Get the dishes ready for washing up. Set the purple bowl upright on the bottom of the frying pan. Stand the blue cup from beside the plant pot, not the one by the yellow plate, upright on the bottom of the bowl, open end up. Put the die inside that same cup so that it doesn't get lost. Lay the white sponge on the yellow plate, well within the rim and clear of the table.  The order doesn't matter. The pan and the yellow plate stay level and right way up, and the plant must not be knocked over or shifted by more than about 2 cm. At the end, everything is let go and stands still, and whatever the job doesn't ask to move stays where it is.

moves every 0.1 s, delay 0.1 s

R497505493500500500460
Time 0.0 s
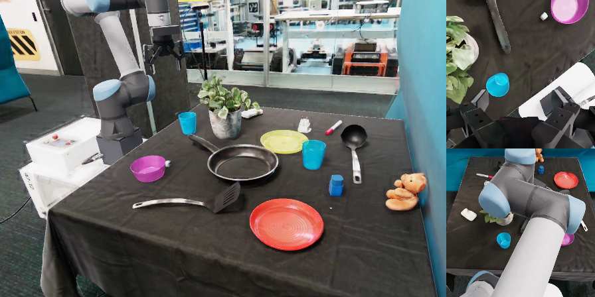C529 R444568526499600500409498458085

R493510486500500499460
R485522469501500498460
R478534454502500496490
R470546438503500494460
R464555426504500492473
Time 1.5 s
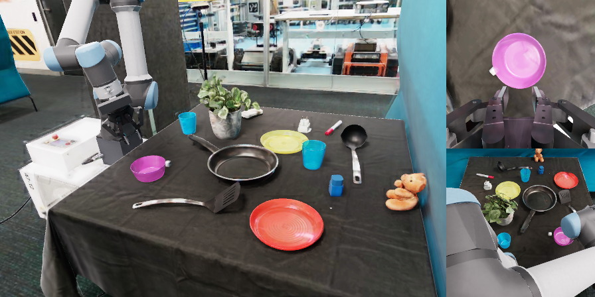C529 R419609468520598509411522459034

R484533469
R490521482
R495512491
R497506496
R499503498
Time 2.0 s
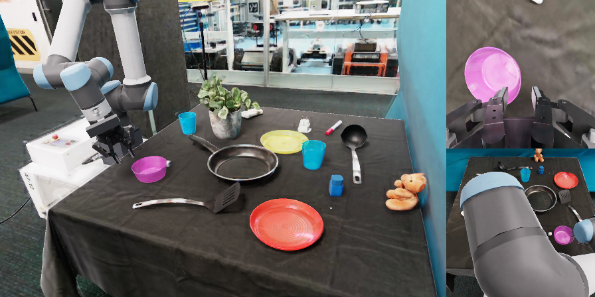C529 R414619458522597510412525460034

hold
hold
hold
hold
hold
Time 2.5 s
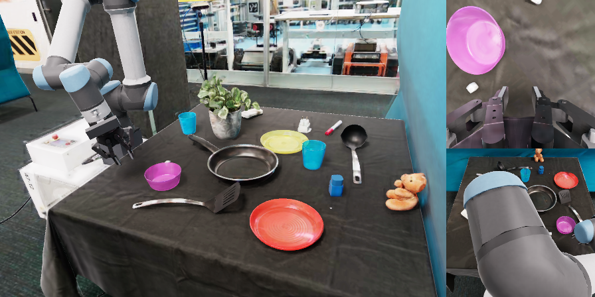C529 R414619458523597511412525460034

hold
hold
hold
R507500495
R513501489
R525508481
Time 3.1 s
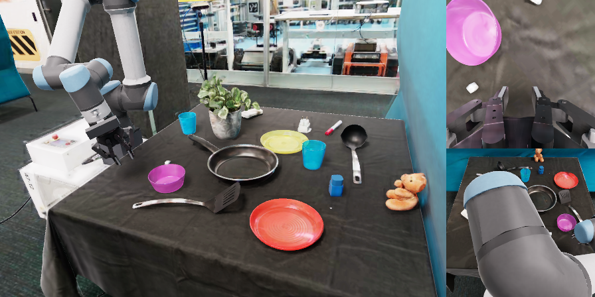C529 R414619457523597511412525460034

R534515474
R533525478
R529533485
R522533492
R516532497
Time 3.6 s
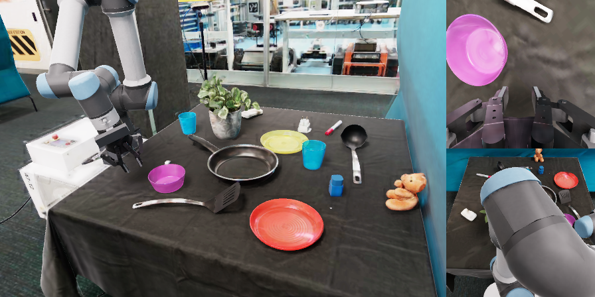C529 R422624451523597511412525460034

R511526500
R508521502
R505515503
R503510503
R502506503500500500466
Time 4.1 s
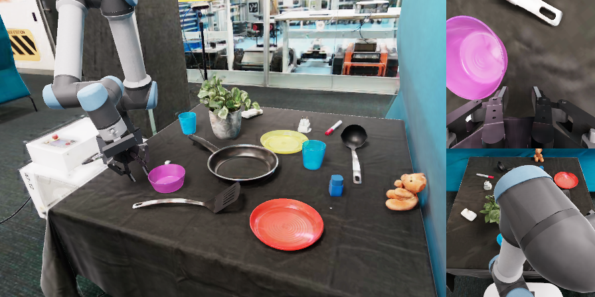C529 R425631451523597510412525460034

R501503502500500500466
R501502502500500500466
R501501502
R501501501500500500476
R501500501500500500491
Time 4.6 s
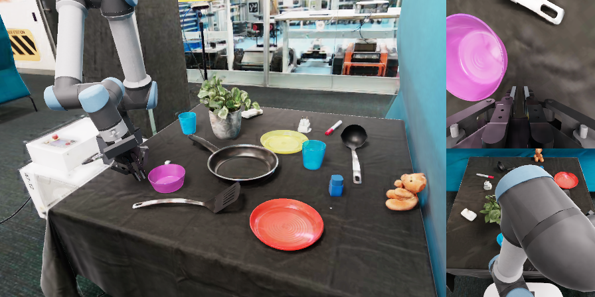C529 R426632451523597510412525459005

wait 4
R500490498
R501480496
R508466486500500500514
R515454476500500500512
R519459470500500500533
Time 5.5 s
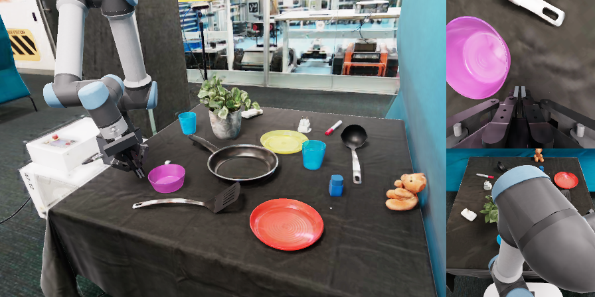C529 R427629450523597510412525460001

R522467466500500500533
R517478473500500500525
R512487481500500500520
R507493489500500500511
R504497494
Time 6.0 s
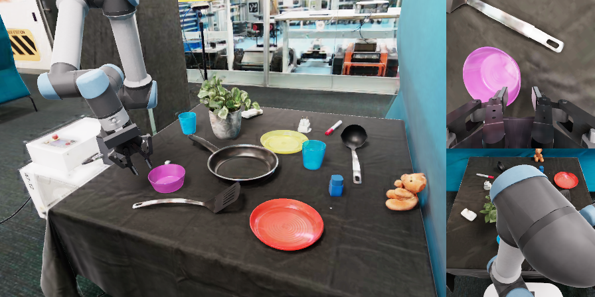C529 R432620443523597511412525460034

R502499497
hold
hold
hold
hold
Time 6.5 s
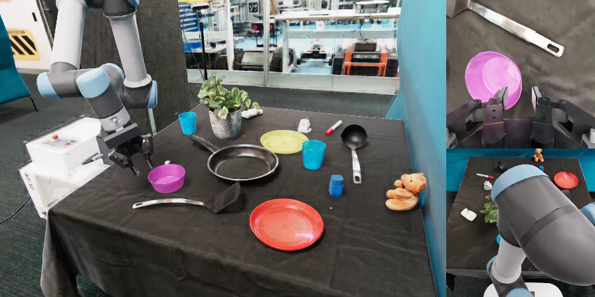C529 R433619441523597511412525460034

hold
R501508501
R503516502
R505527503
R508534504
R508534504
R507531504
R506525504
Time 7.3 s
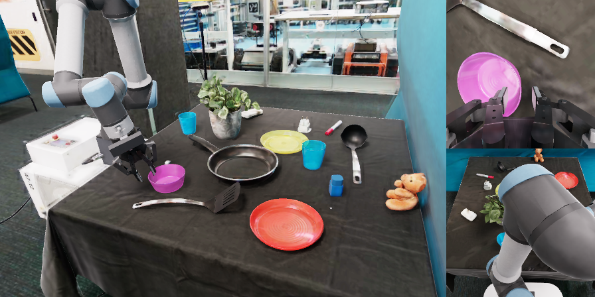C529 R434627442523597510412525460034

R505520503
R503514502
R502509502
R501505501500500500466
R501502501500500500466
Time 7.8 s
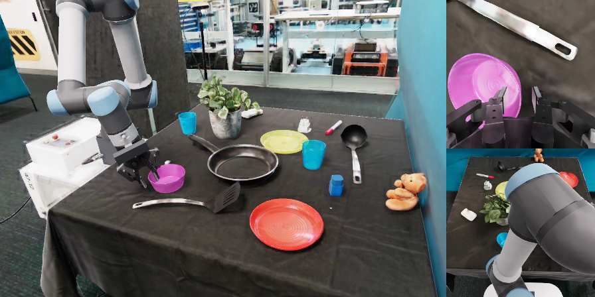C529 R436632442523597510412525460034

R500501501500500500466
hold
R500501501500500500476
R500501501500500500491
R500500501500500500495
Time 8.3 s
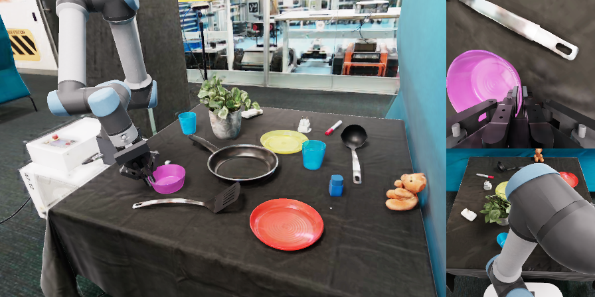C529 R436633443523597510412525460005

R500500501500500500495
R500493501500500500495
R500486501
R508471503
R517458504
R541452509
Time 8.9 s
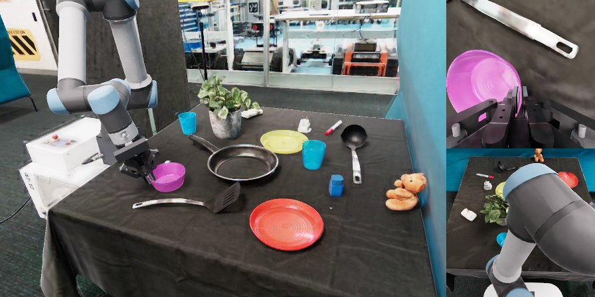C529 R436630443523597511412525460005

R563452514
R585460519
R601470523
R611480526
R617488528
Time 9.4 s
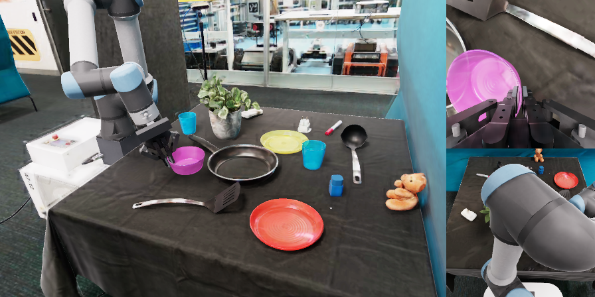C529 R455618448523597511412525460005

R614496528
R609501526
R589506521
R570510517
R546509511
